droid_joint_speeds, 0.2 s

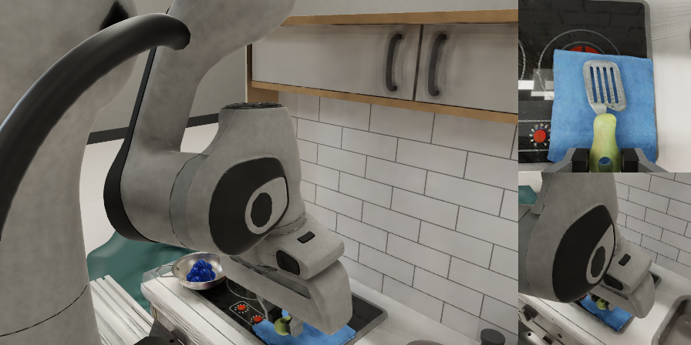R joints 19 34 -19 -169 -14 209 61, 288 -9 41, 12 -6 -99, 0 -100 7, 23. Camera -49 -335 398, 64 70 -32, 74 -67 0

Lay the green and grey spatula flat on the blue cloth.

[-0.02, 0.09, 0.02, 0.04, 0.00, 0.05, 0.02, 0.77]
